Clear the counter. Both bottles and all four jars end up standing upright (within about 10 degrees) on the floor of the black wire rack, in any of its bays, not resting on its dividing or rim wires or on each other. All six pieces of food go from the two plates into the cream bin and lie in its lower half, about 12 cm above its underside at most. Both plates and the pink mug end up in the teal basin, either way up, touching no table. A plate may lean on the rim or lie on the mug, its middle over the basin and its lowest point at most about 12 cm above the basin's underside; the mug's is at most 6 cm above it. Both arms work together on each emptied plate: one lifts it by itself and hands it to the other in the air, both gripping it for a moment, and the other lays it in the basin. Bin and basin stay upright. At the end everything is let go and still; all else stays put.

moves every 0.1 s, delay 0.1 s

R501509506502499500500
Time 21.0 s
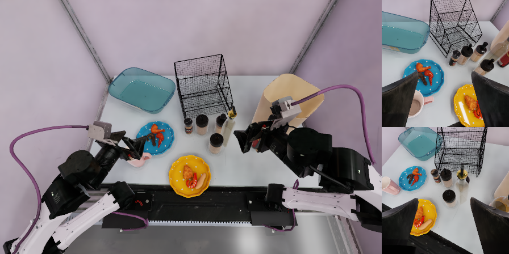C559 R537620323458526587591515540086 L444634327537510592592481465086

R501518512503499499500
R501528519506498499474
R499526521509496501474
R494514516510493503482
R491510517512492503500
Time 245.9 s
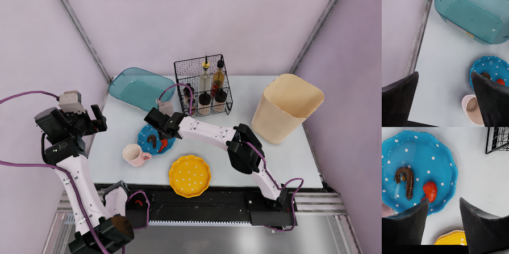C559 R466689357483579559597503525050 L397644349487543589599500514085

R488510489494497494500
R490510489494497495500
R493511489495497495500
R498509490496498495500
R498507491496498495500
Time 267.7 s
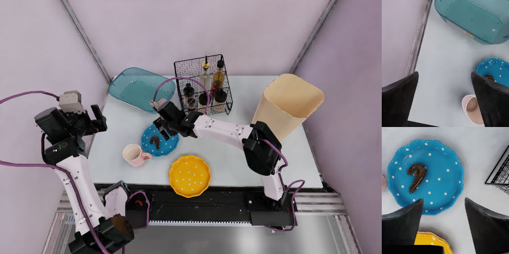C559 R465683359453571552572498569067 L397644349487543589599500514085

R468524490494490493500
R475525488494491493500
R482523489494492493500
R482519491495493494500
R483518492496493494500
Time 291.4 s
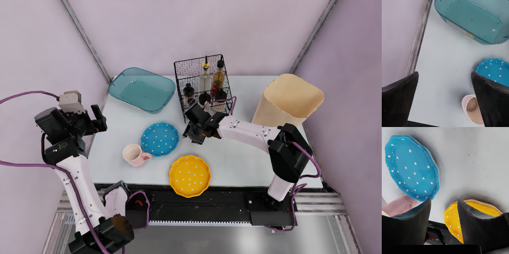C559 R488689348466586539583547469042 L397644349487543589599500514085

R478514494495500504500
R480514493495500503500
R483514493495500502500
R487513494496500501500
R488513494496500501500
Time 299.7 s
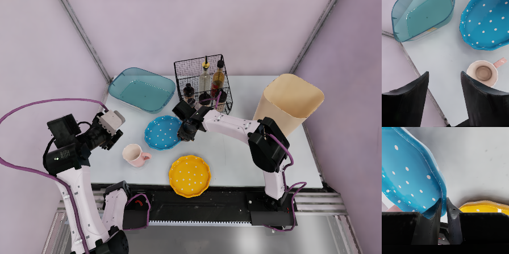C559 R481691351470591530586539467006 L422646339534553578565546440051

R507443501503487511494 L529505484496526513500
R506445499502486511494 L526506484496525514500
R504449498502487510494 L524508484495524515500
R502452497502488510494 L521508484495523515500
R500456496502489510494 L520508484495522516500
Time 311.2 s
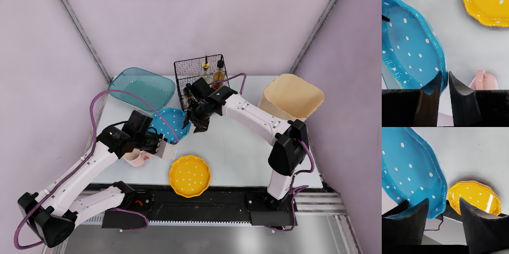C559 R491668350458588522587546482049 L460670335547583530470547417011

R520479475503498502500 L493501512499495500490
R521500469 L486501525499491500490
R520515468500498500492 L481502537498486501490
R513515474502498501492 L480503543498485501490
R506509481505499503494 L483503545499486500490
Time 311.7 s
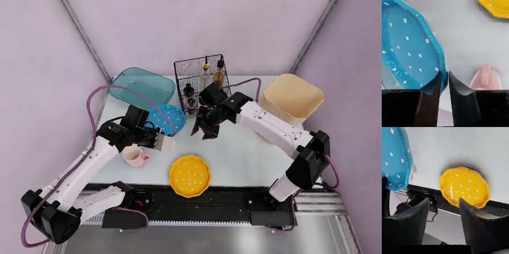C559 R501667340459589521587545481045 L455670342542584533478545413011

R498499489506499505500 L490501534501490499490
R498499489506499505500 L490500536502489499490
R500501489506499504500 L491500539502488499490
R504507484505499503500 L488502547501485499490
R502504486504499503500 L488503541501486500490
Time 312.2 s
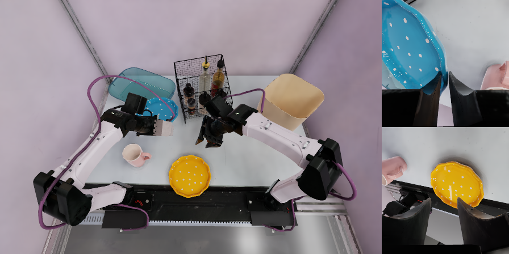C559 R504673333458588521587546482042 L450671355536586537491543410011

R501503487505500504500 L488504541501485500490
R501504488505500504500 L489503541501485500490
R504509484505500503500 L487503548501483500490
R502505488504500503500 L488503541502485500490
R501504488505500503500 L487504541502484500490
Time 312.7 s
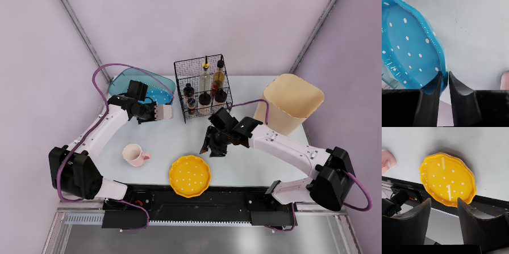C559 R508679325458588520587546483042 L447673370528587541506541409011

R501505488505500503500 L487504540502483500490
R504510484504500503500 L486504547501482501490
R503506488504500503500 L487504540502484501490
R503506489504500503500 L484504539501483501490
R502507488505500503500 L482503538501482501490
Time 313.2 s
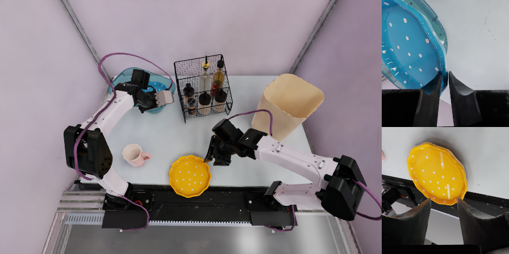C559 R512685318457588521587546483042 L444674385521587546521541412011

R504511483504500503500 L481501545501480501490
R502507488504500502500 L482503533500484502490
R501505491504501503500 L480504529499483503490
R500505493504501503500 L479503528498482503490
R502509489504500503500 L478501534498480503490
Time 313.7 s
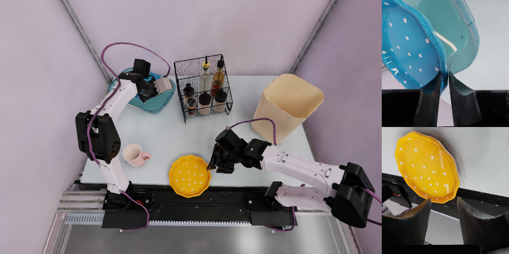C559 R515690312457588521587547484042 L441674401513585550537543418011

R503510487503500502500 L475502539499478503490
R503509487504500502500 L471504536498477503490
R500505493504501502500 L474506520496481503490
R500504494503501502500 L477515511495484504490
R500503496503501503500 L479523504495486504490
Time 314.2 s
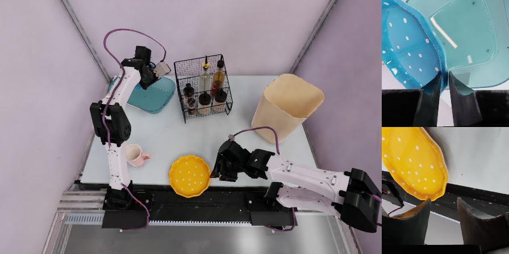C559 R518695305457588521587547485042 L436672418504584555553545428011

R499502497503501502500 L484530501495489504490
R498500499503501502500 L486535500496492504490
R495496502503501502500 L487536499498494504490
R495496503503500502500 L487538499499495504490
R496497503503500501500 L487538499500495504490
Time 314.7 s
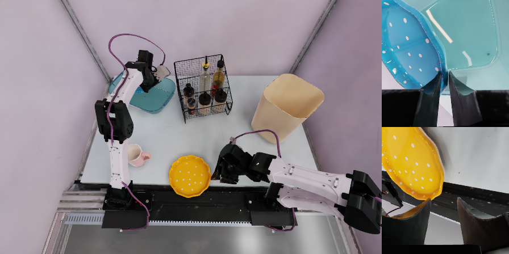C559 R519697304456587522587547484042 L435682419500586550558541429011

R496497503503500501500 L487535501501495504490
R497497502 L487533503502495504490
R497497502 L487530503502496504490
R498498502 L487525502502496504490
R499498501 L487525501501496504490
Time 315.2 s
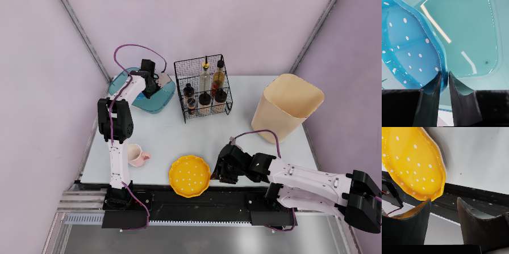C559 R518696304456587524586548485042 L435693419500586550558541430011

R499498501 L487524500500496504490
L487524499500496504490
L487522498499496505490
L487521496498496505490
L487520497498496505490
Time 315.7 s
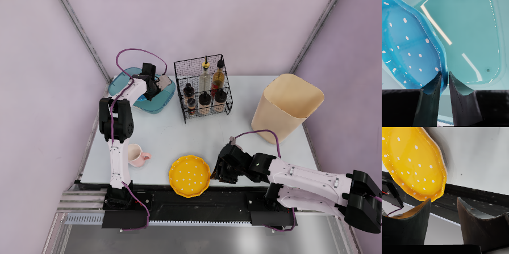C559 R518696304456586524586548485042 L435697420500585552558542431011

L487520497499496504490
L488521496499496504490
L488521496498496504490
L488519495498497504490
L488516495498497504490
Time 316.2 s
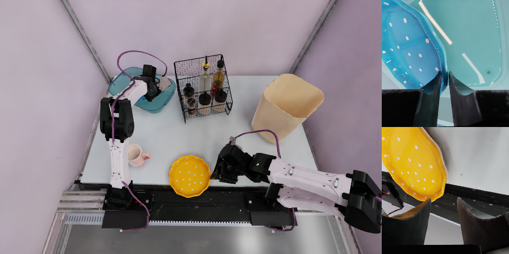C559 R518696304456586524586548485042 L435700421499585552559543431011

L488513495498497504490
L488512495498497504490
L488512495498497504490
L489512495498497504490
L491509495498498503490
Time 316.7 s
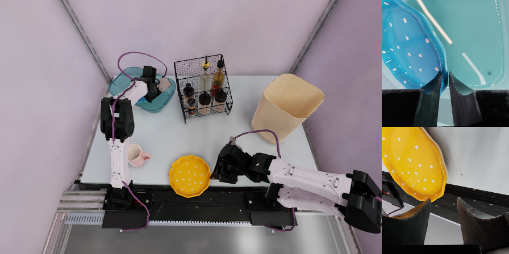C559 R518696304456586524586548485042 L434702420498586552559543432011

L494505497499498502490
L498501498
L500500498
hold
L501500498
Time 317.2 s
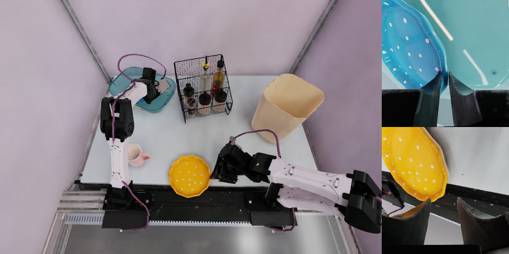C559 R518696304456586524586549485042 L431704420495586551559544432011

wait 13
R495508501
R491515503
R487521505
R486522505
R489517503
R492516503
R494515502
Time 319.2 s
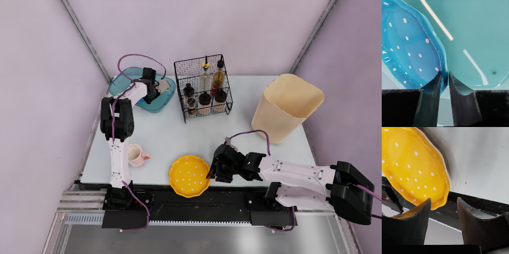C559 R514701306456587523587548485042 L431704420495586551559544433011

R496517501
R499516500
R499515499
R498515500
R498516499
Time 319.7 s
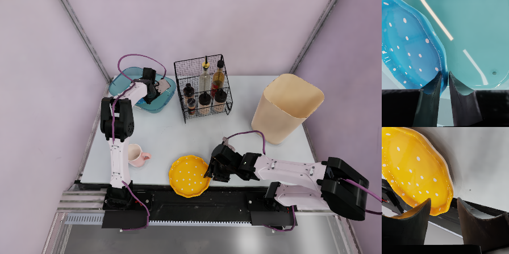C559 R511703308455586524586549485042 L431704420495586551559544432011

R499516499
R501513498
R502511498
R504510497
R505510496
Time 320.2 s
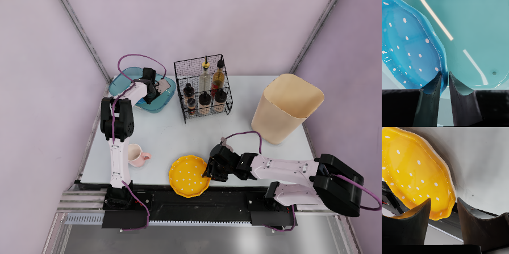C559 R510705309455586524586549485042 L431704420495586551559544432011

R505510496
R505510496
R504508496
R502505498
R500502500501500500460
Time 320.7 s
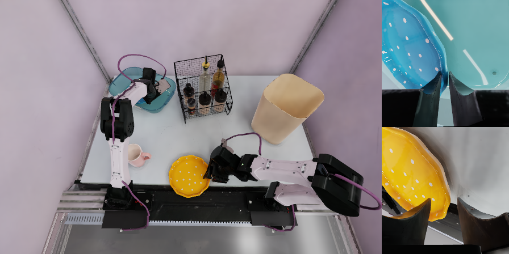C559 R511707307455586523586548485042 L431704420495586551559544432011

R500500502501500500460
R501500502501500500472
R502501499500499499493
R501500500500499500493
R501500500500499500493
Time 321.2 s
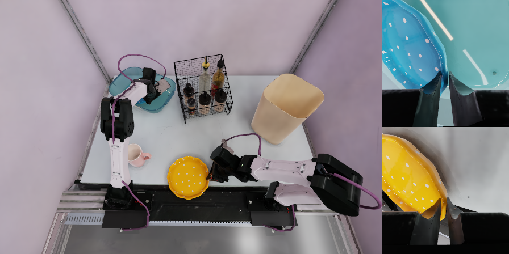C559 R511708308455586524586549485007 L431704420495586551559544432011

hold
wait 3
R500490499 L500500500500500500516
R500480499 L501500500500500500516
R500470499 L500500501500500500515
R497460501 L500500503
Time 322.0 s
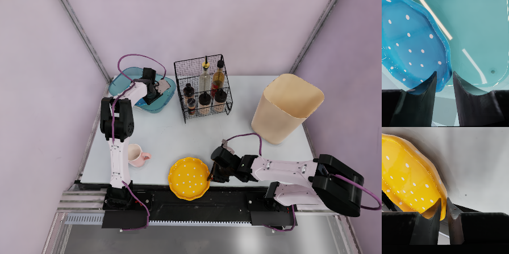C559 R513707306457587523587546485007 L431703419495586550560543432025

R491453505502500504493 L500503502
R485447508503501507494 L500503502
R479443514503502510494 L501492497
R475441517503502511494 L502481492
R472443525503501511494 L502469489
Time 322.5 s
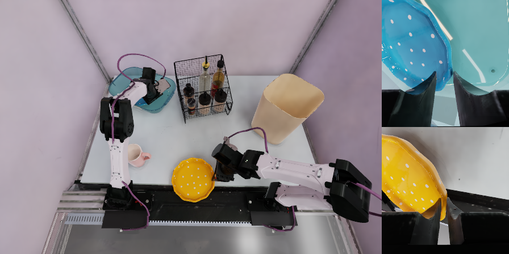C559 R516699306464591521591539487007 L431703419495586551560543432026

R470446530503500511494 L502459487
R467454534502499511494 L503454485499502501500
R466461535501498511494 L504455484496503501500
R467465531501497511494 L505461485495503501500
R466465530501496511494 L506466476491506502500
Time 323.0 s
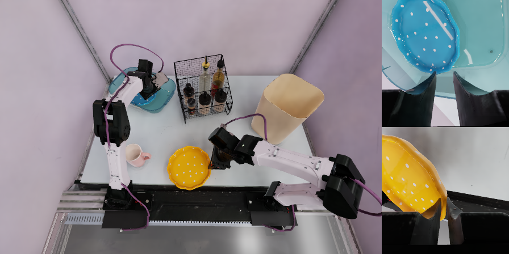C559 R512689316464591522591539487007 L431686416495585553560545433026

R464462531501496512494 L507471465487508502500
R463461533501496513494 L508473458484511502500
R464462534502496514494 L509473454485513502500
R466463533502496513494 L510474452486515500500
R466463531502496513494 L511476450486516500500
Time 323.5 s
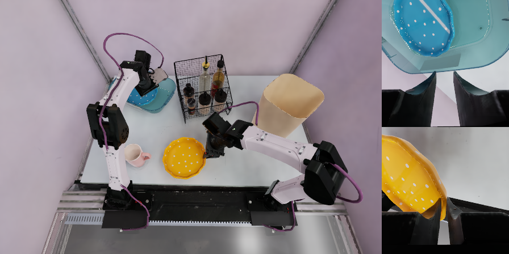C559 R507686327464591520592538490007 L432673406495589544554540426026

R469465524501497512494 L511485460488514499500
R469465524501497513494 L512490459488515499524
R470465525501497513494 L513493458489517498524
R468464528501497512494 L514492452489518497517
R470465525501498513494 L512493459491516497500
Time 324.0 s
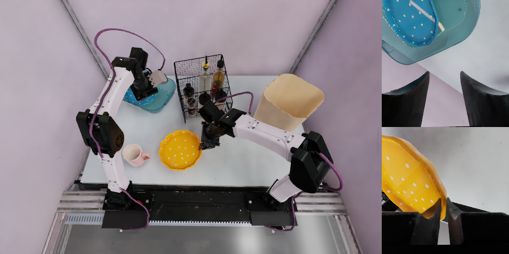C559 R502683335463591519592538493007 L434663392501593538543533416049

R470465525501497513494 L513492460492517496500
R471464524501497513494 L514494459492518496500
R470463527500497512494 L516497453491520496500
R471465523501498512494 L515498461492517496500
R473466521501498512494 L515496460493518495500
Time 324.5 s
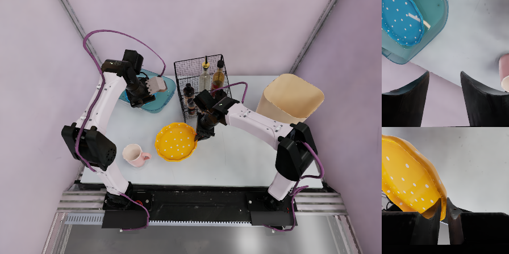C559 R498680345463591518592539496007 L436656378510593534529530409050

R475467518500497512494 L515497459493518495500
R474466520500497512494 L516499453492520495500
R475467518500498512494 L516500461492518496500
R477468516501498512494 L517499460494518495500
R478468512500498512494 L517501458494518495500
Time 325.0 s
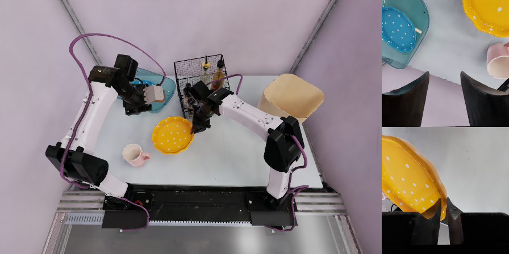C559 R494678352462591517592539498007 L439649364519593532514530406050

R478468512500498512494 L518503452494519495500
R478469511500499513494 L516501460495516496500
R480471507500500513494 L517503460496516495500
R482471504500500513494 L519507460497515496500
R482471502500500512494 L521510454498516496500
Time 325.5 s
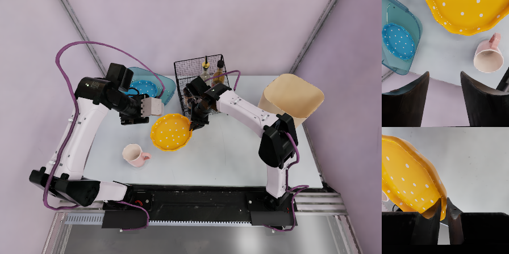C559 R493677355462591516592538499007 L442646350528591531500533405050

R482471503500500513494 L518507463498513496500
R481471504501500513494 L518508465502511495500
R482473504501500512494 L520514466504509495500
R486480502501500510494 L523520463505509496500
R490486501500500507494 L519513475505505496500
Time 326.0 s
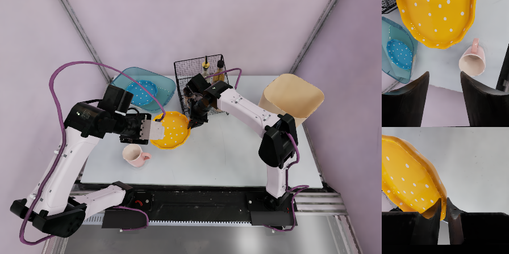C559 R490672355457589516590544500007 L448647333536587533487539409050

R494493500500500505494 L517513488506501497500
R497495500 L517517498504499498500
R499496501 L518524500502499500500
R500497502 L516519500503499500500
R501498501 L513512503503498499500
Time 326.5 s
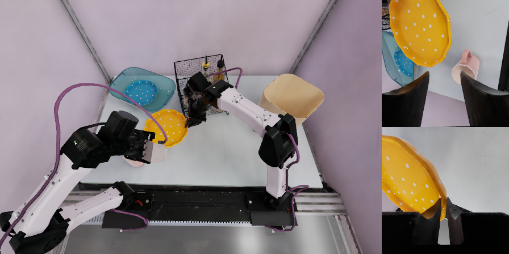C559 R488670355452587515588548499007 L452651324543582538483549414050

R501498500 L511511507
R501498499 L510511511
R501498499 L510513511
R501499499 L511514510
R501499499 L511515510
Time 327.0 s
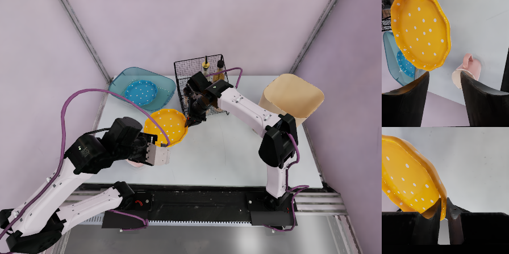C559 R488670356452586516587549499007 L454653324543580542486552416050

R501499499 L511515509497500502500
R501499499 L510513508497500502500
R501499499 L509511507497500502500
R501499499 L508509505497500502500
L507509504497501502500
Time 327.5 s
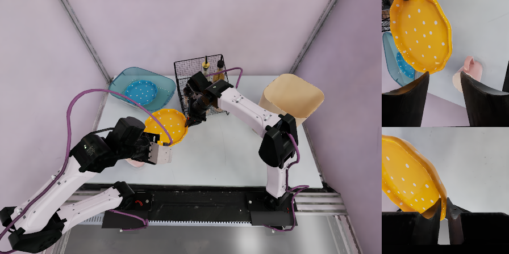C559 R488670356452586516587549499007 L455655326543580542486552416050

L507509504497501502500
R501502499 L507509504497501502500
R501503499 L506508503497501502500
R501503499 L504506502
R501502500 L502502500
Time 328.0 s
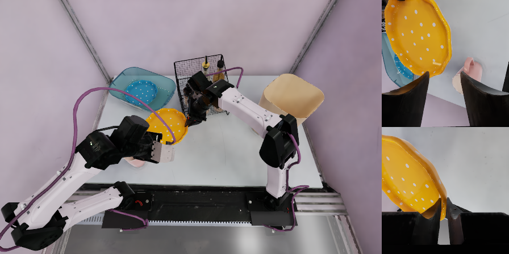C559 R488669356452586516587549500007 L457657327541581541485550415050

hold
hold
hold
hold
L505508499
L508516499
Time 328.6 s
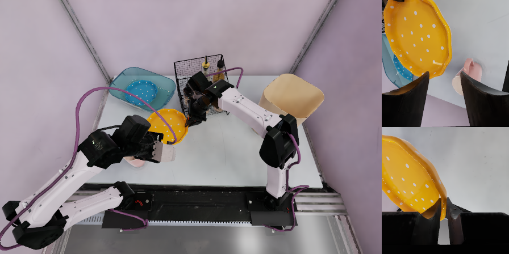C559 R488670356452586516587549500007 L457658327542582540485549414050

L511521501
L510518504
L507509507501497499500
L506506509502497499500
L505505509502497499500
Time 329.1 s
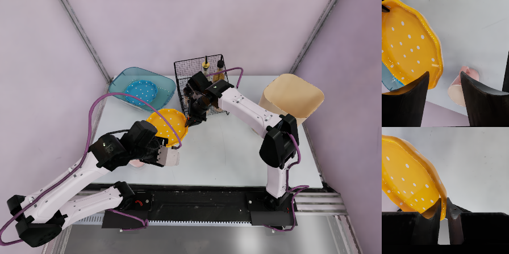C559 R488670356452586516587549500007 L461665326543583537482548414050

L504507508501497500500
L502506507
L502504507502497500500
L502505507
L502507507
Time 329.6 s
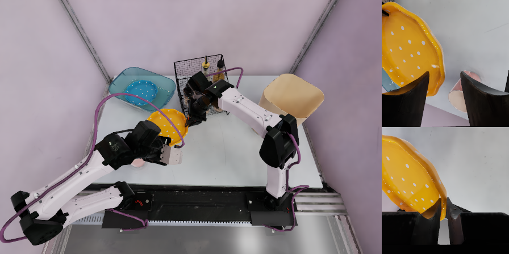C559 R488670356452586516587549500007 L462668328543583537483547414050

L502505507
L501502506
L500500505
L499499504
L498499503
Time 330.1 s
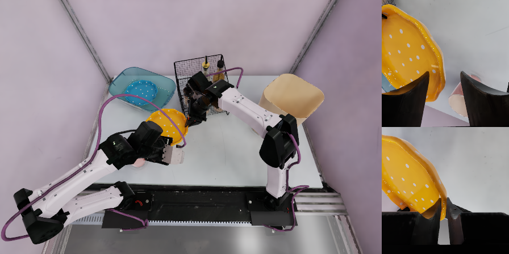C559 R488670356452586516587549500007 L464670329543582537483548414050

L497500503
L498500502
L498500502
hold
L499500501500500500460
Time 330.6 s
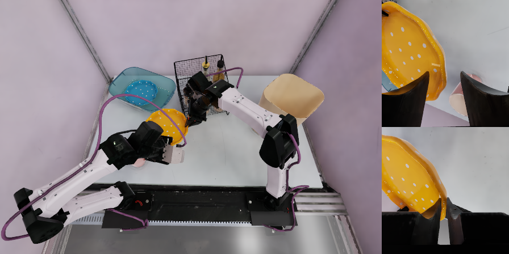C559 R488670356452586516587549500007 L463670330541582539484549414050

L500500500500500500460
L500500500500500500461
L500500500500501500488
L500501499499501500492
L500500499499501501492
